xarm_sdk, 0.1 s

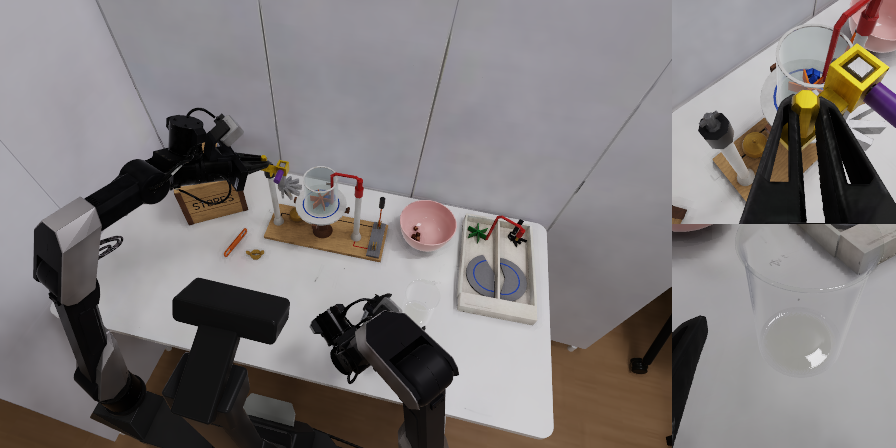R 277 -249 97, 78 -55 -29, -57 -82 0, 97. L 434 102 329, 68 -62 -39, -67 -74 -1, 12. Camera -138 -195 965, 57 14 -81, 24 -97 0
right.set_servo_cartesian([276.6, -248.6, 97.0, -179.7, -73.2, -35.3])
right.set_gripper_position(841)
left.set_servo_cartesian([434.3, 102.4, 329.4, -177.8, -66.8, -44.4])
left.set_gripper_position(104)

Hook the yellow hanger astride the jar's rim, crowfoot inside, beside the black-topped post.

right.set_servo_cartesian([276.8, -248.2, 97.3, -179.7, -73.2, -35.3])
right.set_gripper_position(846)
left.set_servo_cartesian([486.5, 76.8, 319.5, -176.5, -67.6, -46.2])
left.set_gripper_position(0)
